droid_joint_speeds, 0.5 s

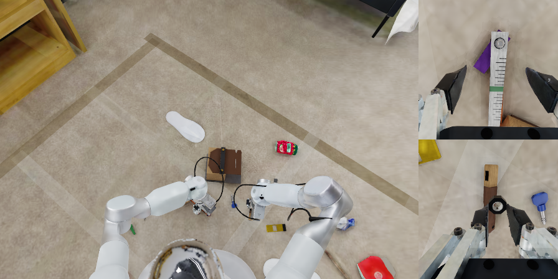R joints 26 53 -119 87 -27 12 -25, 373 -279 82, 0 1 -100, 17 99 1, 21. L joints 8 -79 65 -62 15 11 58, 385 -33 32, -9 -11 -99, -74 67 -1, 73. Camera 80 -30 1531, 43 -2 -90, -1 -100 2

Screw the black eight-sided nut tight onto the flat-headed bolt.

[0.00, 0.00, 0.00, 0.00, 0.00, 0.00, 0.00, 1.00, 0.04, -0.02, -0.06, 0.20, -0.10, -0.32, -0.03, 0.29]
